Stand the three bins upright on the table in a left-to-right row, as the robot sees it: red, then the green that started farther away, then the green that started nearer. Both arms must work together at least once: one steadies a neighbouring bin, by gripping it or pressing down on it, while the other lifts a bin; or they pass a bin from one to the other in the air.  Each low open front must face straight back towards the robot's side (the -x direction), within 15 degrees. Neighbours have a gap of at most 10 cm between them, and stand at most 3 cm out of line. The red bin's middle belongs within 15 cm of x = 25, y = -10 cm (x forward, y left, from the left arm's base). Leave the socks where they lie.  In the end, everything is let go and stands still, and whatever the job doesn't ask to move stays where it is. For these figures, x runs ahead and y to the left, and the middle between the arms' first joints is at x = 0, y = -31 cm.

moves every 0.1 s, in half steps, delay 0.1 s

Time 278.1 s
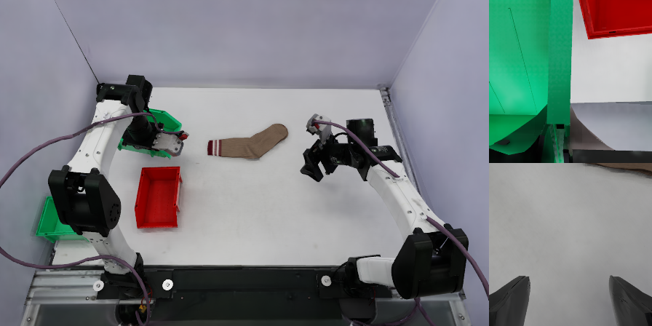C559 R549696373436562546559501581063 L430693381502599512477512403003

R447480512496462497500 L576512451497536506498
R447484507494462497500 L575514449498536508498
R447482504494462497500 L566518449499534510498
R446484503494462497500 L565522452499534510498
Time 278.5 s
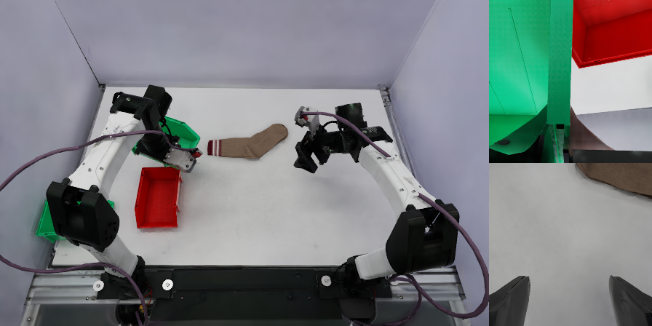C559 R543694378432565535546501589063 L443692373504599511459512410003

R446486498492462498500 L567524456500536509498
R447486495492462498500 L566526458501534511498
R448488493492462498500 L568530462501534511498
R448488490492462498500 L569534464501534511498
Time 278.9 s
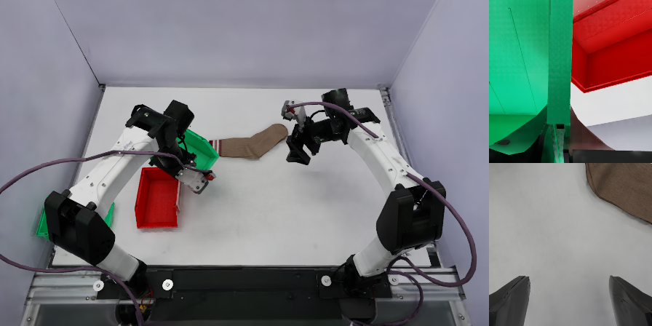C559 R536692381430568523532501595063 L455693364504599511441511420003

R447488488492462498500 L567536465502532508498
R447490484492462498500 L568542466502532508498
R447492479491462496500 L570546470502530508498
R450494476489464497500 L572550473500530509498
